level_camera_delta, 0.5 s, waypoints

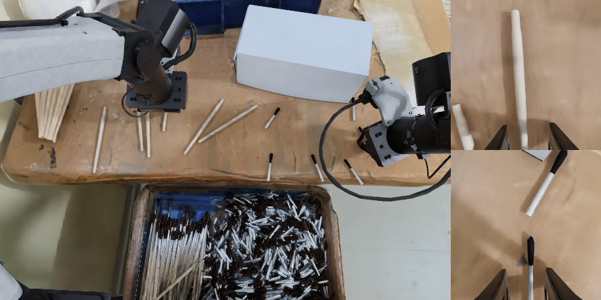R 256 539 248, -17 92 36, 90 0 43, 29. L -126 539 330, 1 97 25, 100 0 -5, 30. Camera 553, -2 92 39, 100 2 0

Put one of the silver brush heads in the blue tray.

R500503498499500500471 L498501501499499500470
